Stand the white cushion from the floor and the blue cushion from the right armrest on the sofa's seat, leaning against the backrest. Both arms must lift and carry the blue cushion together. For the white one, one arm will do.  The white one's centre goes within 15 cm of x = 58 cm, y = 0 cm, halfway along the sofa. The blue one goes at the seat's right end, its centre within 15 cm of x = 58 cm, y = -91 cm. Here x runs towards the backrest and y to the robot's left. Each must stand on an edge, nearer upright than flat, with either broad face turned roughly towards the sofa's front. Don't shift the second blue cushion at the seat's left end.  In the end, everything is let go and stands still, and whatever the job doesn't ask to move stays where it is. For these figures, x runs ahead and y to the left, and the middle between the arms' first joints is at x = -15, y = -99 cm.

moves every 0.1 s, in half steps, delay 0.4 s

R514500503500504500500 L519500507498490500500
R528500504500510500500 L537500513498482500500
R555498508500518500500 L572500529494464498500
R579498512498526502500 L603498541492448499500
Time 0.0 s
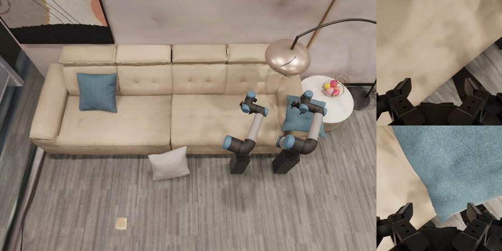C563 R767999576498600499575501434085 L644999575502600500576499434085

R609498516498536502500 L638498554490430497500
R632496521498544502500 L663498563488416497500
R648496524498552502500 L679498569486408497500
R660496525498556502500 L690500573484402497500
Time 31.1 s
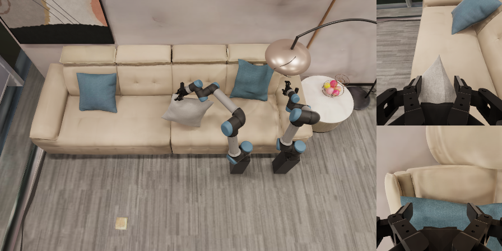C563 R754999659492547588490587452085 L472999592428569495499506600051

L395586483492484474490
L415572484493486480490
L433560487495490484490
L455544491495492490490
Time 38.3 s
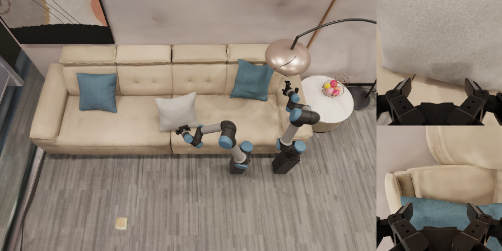C563 R754999659492547588490587452085 L489999548477567571595499532085

L499558516
L499536512
L499518508
L498508504
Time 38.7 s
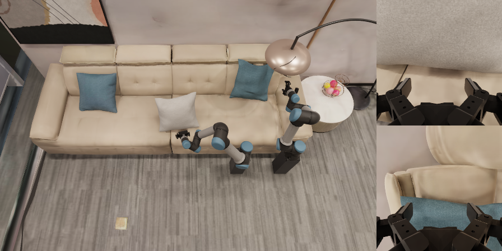C563 R754999659492547588490587452085 L489999547483564575597499523085

L498502502
hold
hold
hold
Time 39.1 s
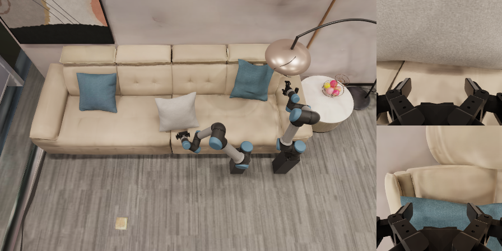C563 R754999659492547588490587452085 L490999548483564575597499523085

L493502509500502502500
L489506515500506502500
L480512527500510502500
L471518538502516502500
L464524553502518502500
L456528563502522500500
L461526575500518500500
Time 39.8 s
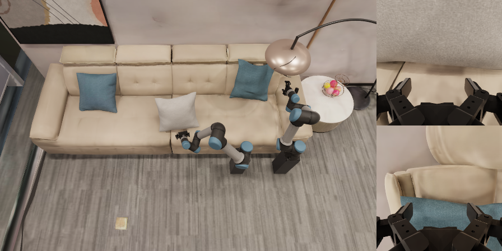C563 R754999659492547588490587452085 L489999549483564575598500522085

L466522585500516500500
L471514600500510500500
L474510612
L473506628
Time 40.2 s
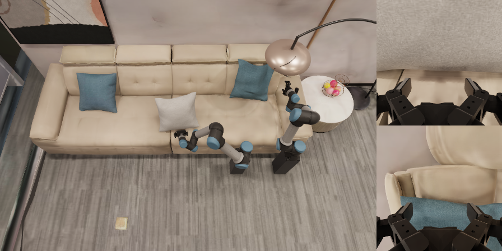C563 R754999659492547588490587452085 L484999555488564576599501515085

L470504640500498500500
L468504649
L465502655
L465502657500496500500
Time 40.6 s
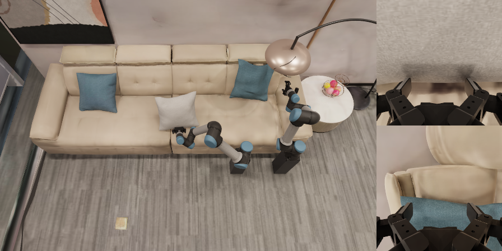C563 R754999659492547588490587452085 L480999566492564577599501510085

L465502659500494498500
L465504659
L465504659
L467504655
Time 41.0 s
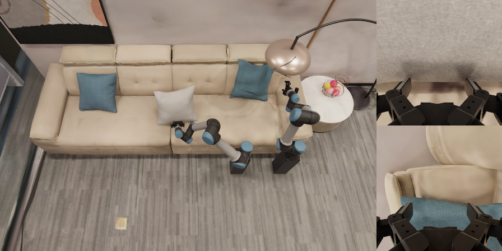C563 R754999659492547588490587452085 L476999583491564577599501511085

L469504651
L472504642500504500500
L476504636500508500500
L479504628500514500500
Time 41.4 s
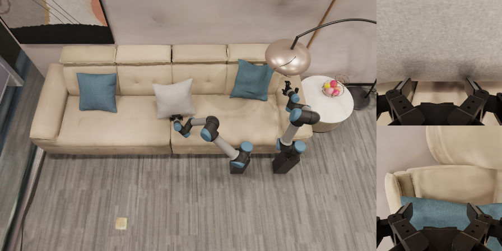C563 R754999659492547588490587452085 L472999600490564577599501513085

L480504620500516498500
L484504609500518498500
L487504601500518498500
L490504583500516498500
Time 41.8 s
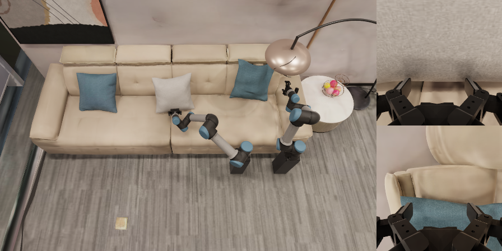C563 R754999659492547588490587452085 L468999620490563577599501512085

L493504569498514500500
L497504546498510500500
L500502532500506500500
L504500522
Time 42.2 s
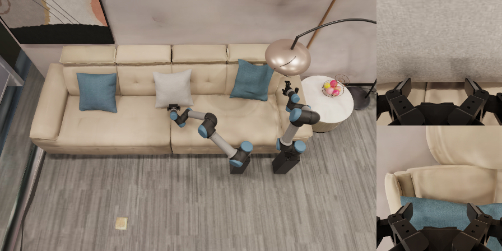C563 R754999659492547588490587452085 L465999633496563577600501505085

L505498514
L507498512
L509498509
L509498509
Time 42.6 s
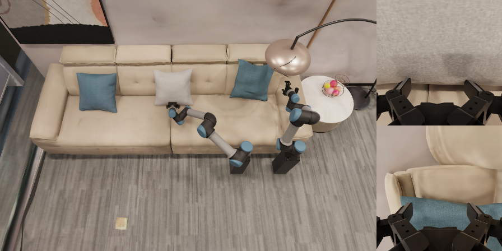C563 R754999659492547588490587452085 L463999639498564577600501501085

L509498507
L508498503
L508496499
L509494487
L508490475
L516460441
L524434408
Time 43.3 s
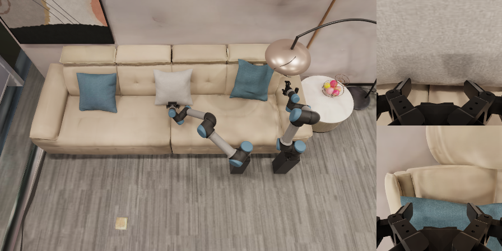C563 R754999659492547588490587452085 L463999639499564577600501501085

L530408382
L534392363
L534390361
L534392365
